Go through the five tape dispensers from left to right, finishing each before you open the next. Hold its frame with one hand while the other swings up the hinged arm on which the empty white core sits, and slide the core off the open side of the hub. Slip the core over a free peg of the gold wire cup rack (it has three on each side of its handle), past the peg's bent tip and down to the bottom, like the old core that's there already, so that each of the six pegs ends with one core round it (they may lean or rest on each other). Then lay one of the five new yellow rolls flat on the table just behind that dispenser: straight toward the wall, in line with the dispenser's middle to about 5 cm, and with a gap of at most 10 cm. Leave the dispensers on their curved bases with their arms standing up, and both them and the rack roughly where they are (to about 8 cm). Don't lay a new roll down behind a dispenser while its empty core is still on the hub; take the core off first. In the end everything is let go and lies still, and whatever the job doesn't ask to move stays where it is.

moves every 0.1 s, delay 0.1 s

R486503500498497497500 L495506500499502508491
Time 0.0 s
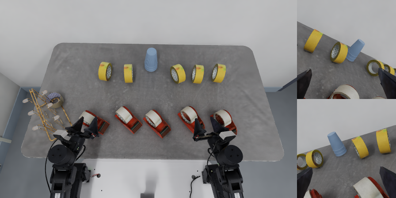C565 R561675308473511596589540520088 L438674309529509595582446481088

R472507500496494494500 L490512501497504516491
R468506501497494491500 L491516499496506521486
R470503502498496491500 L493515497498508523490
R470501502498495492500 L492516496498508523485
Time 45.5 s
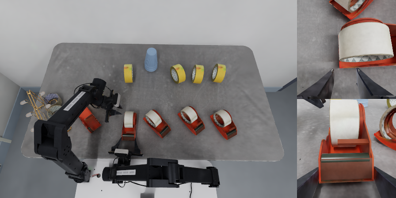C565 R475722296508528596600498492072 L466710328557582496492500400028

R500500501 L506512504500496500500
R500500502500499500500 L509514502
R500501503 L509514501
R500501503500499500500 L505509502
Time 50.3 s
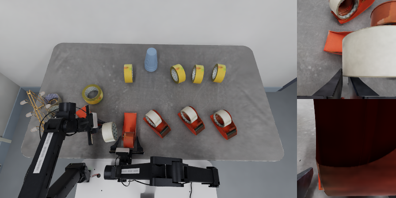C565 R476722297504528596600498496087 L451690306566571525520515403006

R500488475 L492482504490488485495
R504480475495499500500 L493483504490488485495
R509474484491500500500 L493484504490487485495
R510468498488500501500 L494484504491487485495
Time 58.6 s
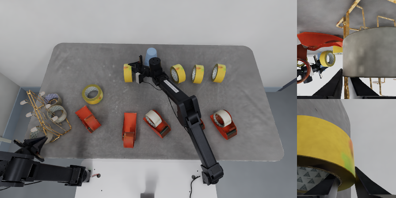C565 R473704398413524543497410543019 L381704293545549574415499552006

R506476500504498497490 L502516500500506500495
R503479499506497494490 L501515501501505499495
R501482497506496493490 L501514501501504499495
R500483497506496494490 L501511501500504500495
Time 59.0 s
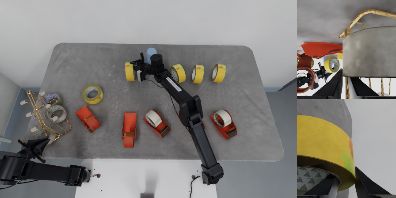C565 R475701399414529542490409541019 L380710293549549572418499557006

R500484498505497497490 L502506501
R499486496505497497490 L502506500500502499517
R498487493506496495490 L503507500500502498517
R496485491507496493490 L503508500500502499512
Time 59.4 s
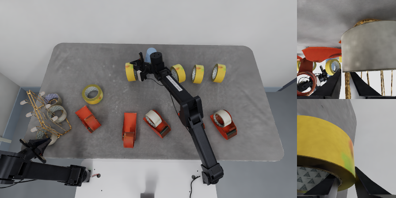C565 R475701398415534540482409538019 L380712293551549571419499559021

R495484491507496493490 L503508500
R495485493507496494490 L503507500
R498488496505498497490 L503504500
R499489499504499500490 L504502500
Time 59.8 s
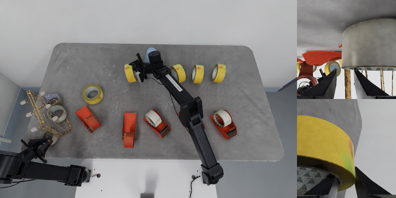C565 R474699395416539538473410533019 L380714293551550570420498559022

R499489500503500501490 L504501500
R499488500503500501490 L504501500
R498488500503500501490 L504501500
R498487500503500501490 L504501500
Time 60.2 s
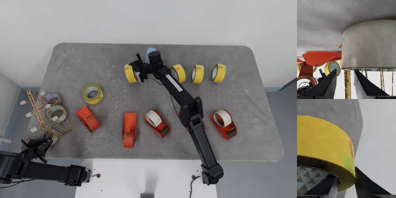C565 R474699395416539538473409533019 L380714293551550570420498560022

R498490500 L503500500
R499494500
R500496500
R500497500
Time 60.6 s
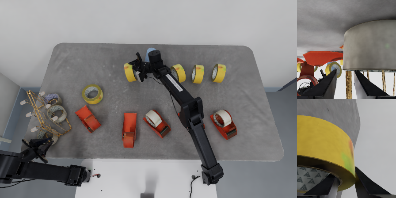C565 R474697395416537539474409531019 L380715293552549570420498560022

hold
hold
R497501490503497493490
R494502480506494486490
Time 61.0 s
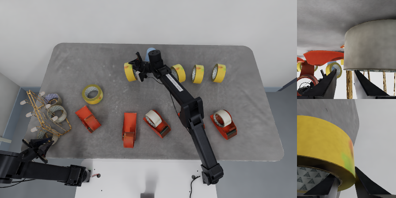C565 R474696395417539539471409529019 L381715293552549570420499560022

R492502472507493482490
R491505469508492481490
R492508470508492481490
R495510472508493480490
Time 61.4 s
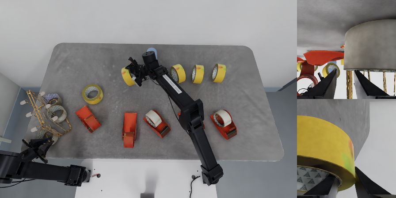C565 R469695383423553535449415515019 L381714293552549570420499560022

R497510473508493480490
R496510472507492480490
R495511472507492481490
R496511473508493481490
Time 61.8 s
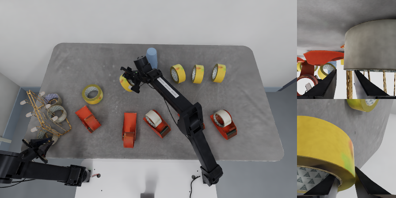C565 R467698373434567534429429501019 L381714293552549570420499560022

R497510474508493481490
R497511474508493480490
R498513474508493480490 L493491491
R498513473508493480490 L487481482
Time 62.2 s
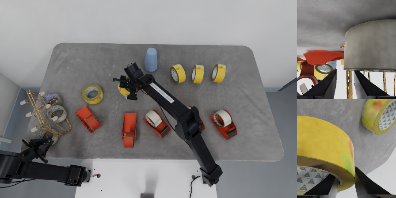C565 R464701362447577536415448486019 L380714292552549570420499560022

R499513474508493480490 L488480481502503504500
R499513474508493479490 L493483486504506507500
R500514476508493479490 L503486494507509512500
R501515479508493479490 L512486500508511516500
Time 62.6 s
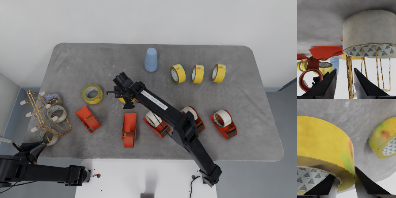C565 R461704352462583540408471473019 L377707287552550569424489564022

R503518486508494479490 L519484505508511518500
R504523490508494478490 L522482507508511518500
R506531495506495482490 L524481509509511518500
R508536498504496486490 L525480510510511518500
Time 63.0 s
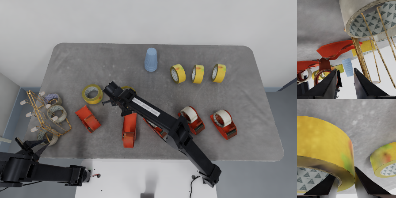C565 R459709347476586546407494463019 L386701289550555566440467573022

R508535502502499492490 L526481511511510517500
R506531502502500495490 L526482512512510517500
R504523502501500497521 L526483512512511516500
R504517502501500497521 L526483513513512515500
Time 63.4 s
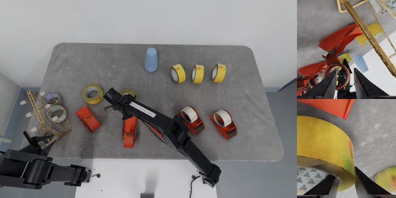C565 R460719347479586547408498461023 L397694292549557566460447575022

R505512501500500496516 L526484513513513514500
R507513498499500495500 L526485513513513514500
R507512498499500495500 L527486513513514513500
R507512498498500496500 L527486513514514512500
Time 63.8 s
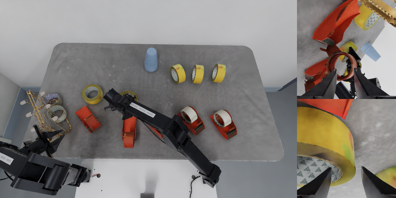C565 R460719348478585549408499462038 L408689297552555565483432571022

R509499492498500496500 L526487512514515510500
R512486487498500495500 L525487512514516510500
R511472485497503499500 L524487511513516509500
R509469485497506502500 L523487511514517508500
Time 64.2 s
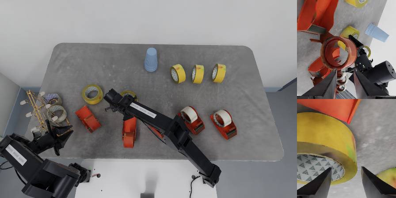C565 R462713344480586547408500462038 L420685300561552560506422562022

R510478487494511506506 L522488512514517508500
R511486488491515508506 L522487512514517508500
R514490487489517510507 L521487513515517507500
R517492486489518510505 L520487513515517506500
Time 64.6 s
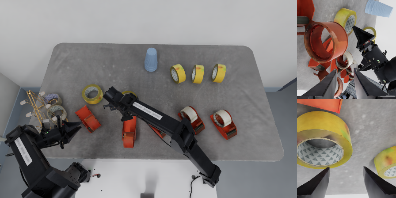C565 R465705340478587545403487478046 L429681303571549551525416548022

R517492486490518510507 L520488514515517506505
R517493485490518511505 L520488515515517506505
R517494484490518512506 L520488516516517505500
R517494484490518512500 L520489516516517504500
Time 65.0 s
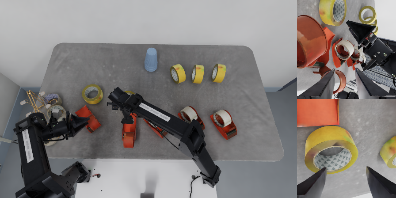C565 R471701335475588541404472502054 L438678307579547539539412528026

R516495484491518512506 L520490516517517504500
R517496483491518512505 L520491517517517504500
R517497483491518512507 L521493518517517504500
R517498482491518512505 L522494517518517504500
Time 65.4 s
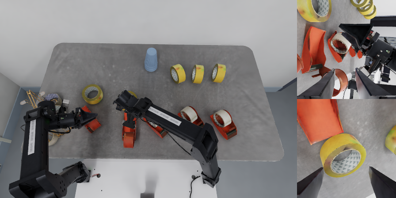C565 R477698329471587539413459526062 L447677311585546527547412505026

R518500483491518512506 L524496516518517504500
R518501483491518513500 L524498516518517504500
R518502484491518513506 L525501516518517504500
R518502486491518513505 L525503515518517504500
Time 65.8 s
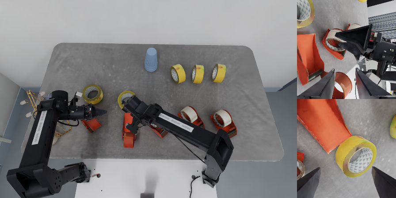C565 R484698322466586538428450548069 L457678315588546514548415479026

R518504487491518513507 L526504514519517504500
R519505487491518513505 L527505514519516504500
R519506487491518513506 L527506514519516504500
R519506488491518513505 L528507515519516503500
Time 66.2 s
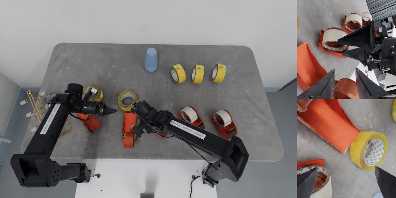C565 R492700317462584538449446567077 L467681318587549503545423454026

R519506488491518514507 L528508514519517503500
R520506489491518514505 L528508514519517502500
R520505489491517514505 L528509514519517502500
R520505489492517513500 L528510514519516502500
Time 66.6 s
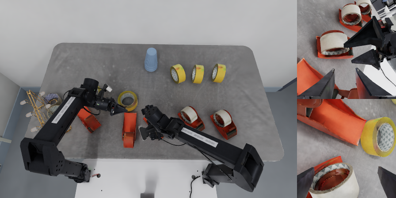C565 R500702312457581540475447581084 L478686321584553493535435432026

R520505489492517513500 L527510513518517502500
R521505490491518513500 L527510513518517502500
R521505490491518514500 L525513510517517502500
R521505489492518514500 L524514509517518501500
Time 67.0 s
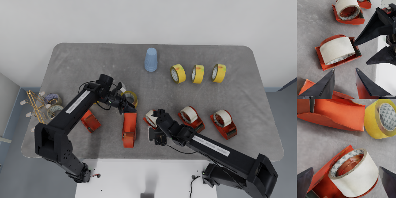C565 R509704308453578543502453588086 L488692324579559484520450416026

R520504489492518514500 L522516508517518501500
R520504490492517513500 L520519506516518502500
R520505491491517513500 L516519504513513501500
R520505490491517513500 L513518502509509500500
